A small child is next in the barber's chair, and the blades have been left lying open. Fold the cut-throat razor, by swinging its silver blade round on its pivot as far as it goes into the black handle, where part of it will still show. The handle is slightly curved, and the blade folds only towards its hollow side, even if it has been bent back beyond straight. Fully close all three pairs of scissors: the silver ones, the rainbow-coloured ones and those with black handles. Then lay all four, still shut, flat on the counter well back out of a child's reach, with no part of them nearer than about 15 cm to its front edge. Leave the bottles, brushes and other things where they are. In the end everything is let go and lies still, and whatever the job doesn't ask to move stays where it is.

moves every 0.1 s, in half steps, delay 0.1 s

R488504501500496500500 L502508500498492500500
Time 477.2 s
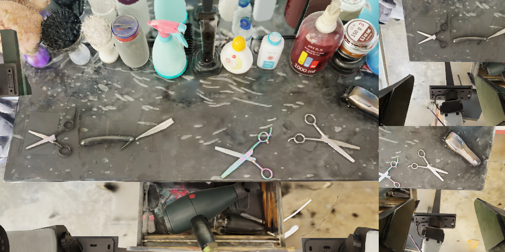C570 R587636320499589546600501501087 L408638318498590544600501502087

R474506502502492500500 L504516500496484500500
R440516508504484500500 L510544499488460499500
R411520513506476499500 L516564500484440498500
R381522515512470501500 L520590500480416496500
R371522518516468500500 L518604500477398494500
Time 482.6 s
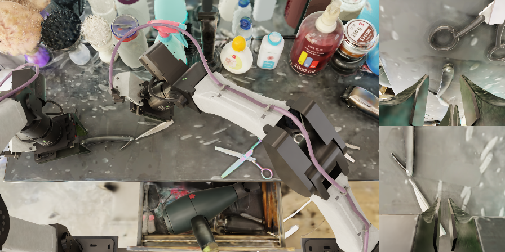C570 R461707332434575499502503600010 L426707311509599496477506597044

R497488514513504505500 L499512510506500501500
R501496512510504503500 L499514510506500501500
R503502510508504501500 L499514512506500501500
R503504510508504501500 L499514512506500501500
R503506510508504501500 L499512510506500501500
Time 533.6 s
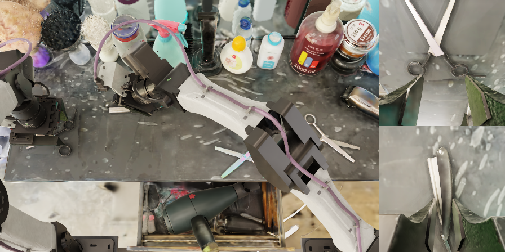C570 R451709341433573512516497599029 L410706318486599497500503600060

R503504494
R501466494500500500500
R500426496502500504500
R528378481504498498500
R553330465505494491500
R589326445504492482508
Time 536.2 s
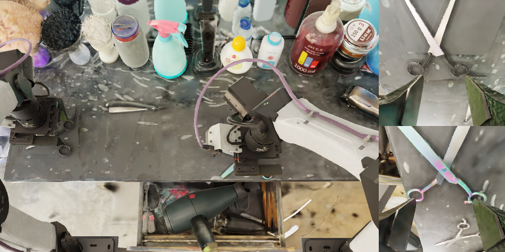C570 R532710307493600496499504600083 L410706318486599497500503600060

R503470510509500505500
R501470510509500505500
R501476506507500505500
R500486502
R502496500
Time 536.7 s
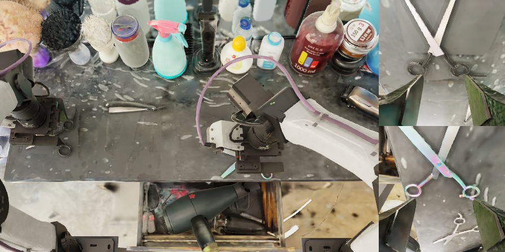C570 R532707309490599500499499600083 L410706318486599497500503600060

R502500496
R502502496
R502502496
R502502496
R502502496
R502502498
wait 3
R499502494 L501500494498506500500
R499504488 L503502490498512500500
R499508488 L505502485498512500500
R497510490 L504502482498510500500
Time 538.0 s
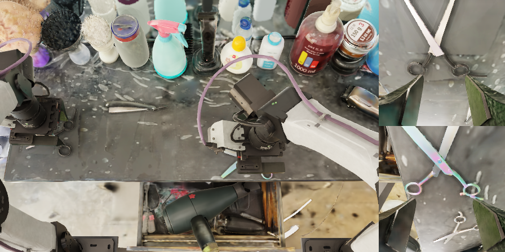C570 R533707308490600500499500600083 L410706318486599497502504600060

R494510497 L504506484500508500500
R492512501 L503506492502506502500
R490516503 L502506498504504502500
R487518507504502504500 L501508506506504501500
R487520507506502503500 L499510508508504503500
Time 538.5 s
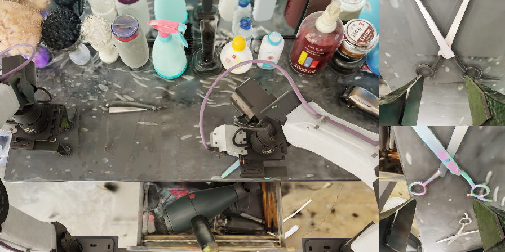C570 R534709307491600498499502600083 L411708314487599493504507600060

R485522509504502504500 L499512510508504503500
R487524507 L499514512508504503500
R487524507 L499516512508504503500
R488524505 L499516510506504501500
R490522503 L499516508506504501500
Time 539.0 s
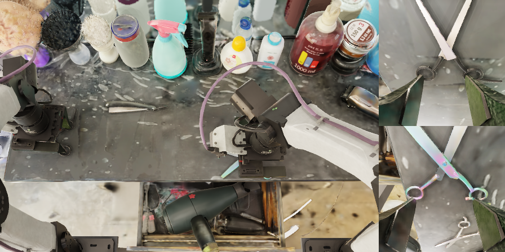C570 R534710307490600500499500600083 L411709314487599493504507600059

R490518503 L499516508506504501500
R490518503 L501516508506504501500
R490518503 L501516508506502501500
R492518503 L501516508506502501500
R492516501 L501516508506502501500
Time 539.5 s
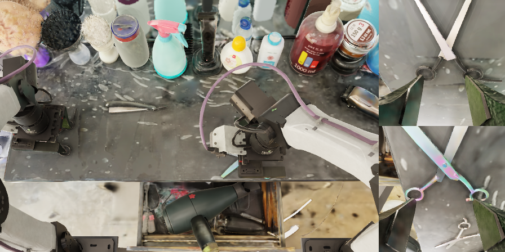C570 R534711307490600500499500600083 L411709314487599494504507600059

R492516499 L501516506506502501500
R494516499 L501516508506502501500
R494516499 L501516508506502501500
R496502498 L500502504
R500490500500502500500 L500488502506500501500
R494488501 L499488506506500501500
R490486503 L497486512506500501500
R488490503 L497488514506500501500
R486492505 L497492514506500501500
R488492505 L497492514506500501500
R488492505 L497492514506500501500
